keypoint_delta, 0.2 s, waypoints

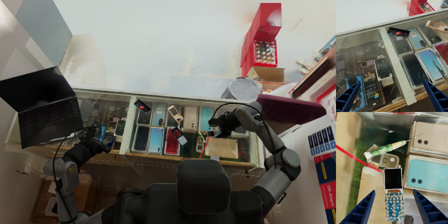R 261 1133 419, -37 93 -2, -7 0 100, 64. L -344 991 343, 33 60 72, 91 -1 -41, 101. Camera 1172, -2 90 43, 100 2 0

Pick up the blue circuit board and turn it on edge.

R499505500500499504501500495
